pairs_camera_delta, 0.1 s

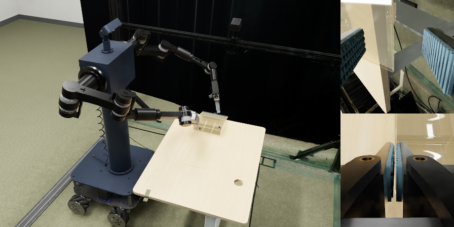R 160 67 2097, 24 26 93, 94 18 -30, 2. L 337 -23 2261, 7 95 -31, 22 28 93, 53. Camera 1278, 0 -83 -56

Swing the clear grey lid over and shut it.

R: grip=-2 | L: position x=+0 y=+14 z=-14 rotation rx=-0.1 ry=+0.3 rz=-0.1 grip=-1
